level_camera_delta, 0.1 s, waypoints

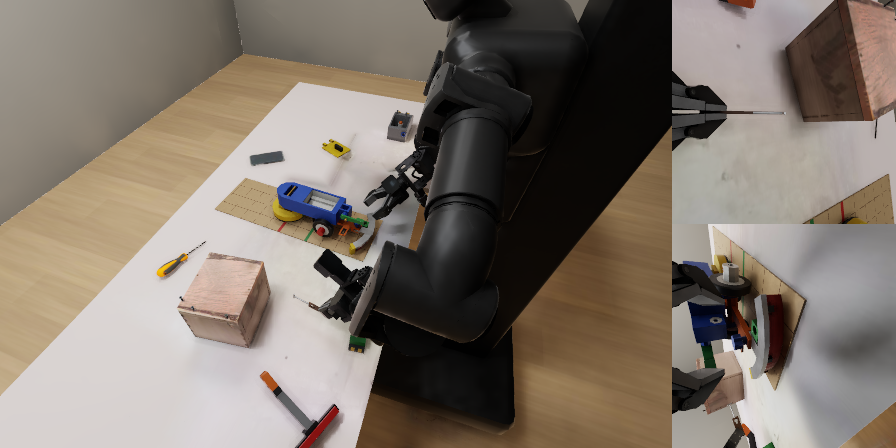R 112 759 776, -74 58 -33, 27 -18 -94, 71. L -24 777 433, -54 82 20, 45 8 89, 3. Camera 851, 0 73 68, 100 0 0

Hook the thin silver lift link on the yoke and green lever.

R489498508483514483521 L500496518496522515497
